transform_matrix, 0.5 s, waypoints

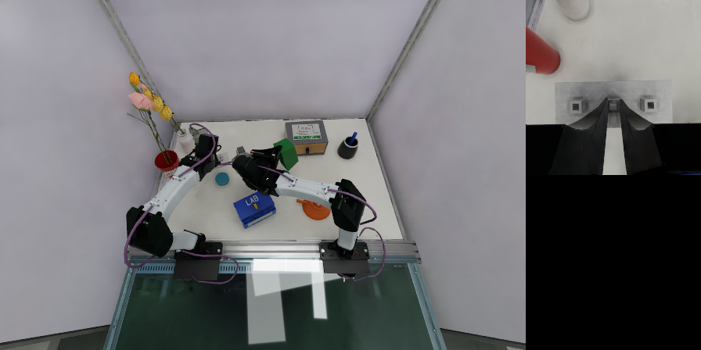R 336 -34 288, 95 -29 -12, -13 -1 -99, 3. L 351 259 190, 72 25 -64, 33 -94 1, 16. Camera -170 0 962, 50 3 -87, 0 -100 -3
right matrix: -0.288 -0.128 0.949 0.336 -0.956 -0.013 -0.292 -0.034 0.050 -0.992 -0.119 0.288; gripper: 0.003
left matrix: 0.603 0.334 0.725 0.351 0.220 -0.942 0.252 0.259 0.767 0.007 -0.641 0.190; gripper: 0.016

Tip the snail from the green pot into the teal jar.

right matrix: -0.318 -0.109 0.942 0.336 -0.947 -0.013 -0.321 -0.040 0.047 -0.994 -0.099 0.297; gripper: 0.000
left matrix: 0.602 0.334 0.725 0.351 0.220 -0.942 0.252 0.259 0.767 0.008 -0.641 0.190; gripper: 0.000
